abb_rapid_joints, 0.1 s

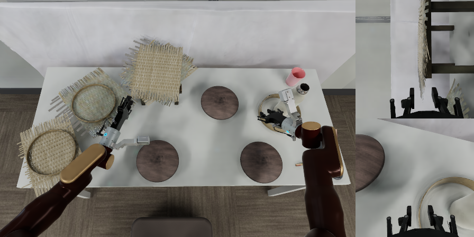R joints 37 51 -28 -61 33 34 35, 594 -428 71, 67 26 -70, 37 -93 1, 31. L joints -31 46 56 -90 33 16 16, 594 169 153, 95 -32 0, -1 -1 -100, 33. Camera 150 -7 994, 40 -2 -91, 1 -100 3
T_ROB_R: MoveAbsJ [37.0,50.9,-27.6,-61.4,33.5,34.3,34.6], vmax, fine, tool0;
T_ROB_R: g_MoveTo 31.1;
T_ROB_L: MoveAbsJ [-31.3,45.9,55.9,-89.7,33.2,16.2,15.8], vmax, fine, tool0;
T_ROB_L: g_MoveTo 32.7;

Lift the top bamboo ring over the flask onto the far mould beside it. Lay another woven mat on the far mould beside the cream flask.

T_ROB_R: MoveAbsJ [36.2,49.7,-27.8,-59.4,33.4,32.2,34.1], vmax, fine, tool0;
T_ROB_R: g_MoveTo 30.8;
T_ROB_L: MoveAbsJ [-33.2,43.5,56.3,-86.2,34.3,15.4,15.5], vmax, fine, tool0;
T_ROB_L: g_MoveTo 33.9;
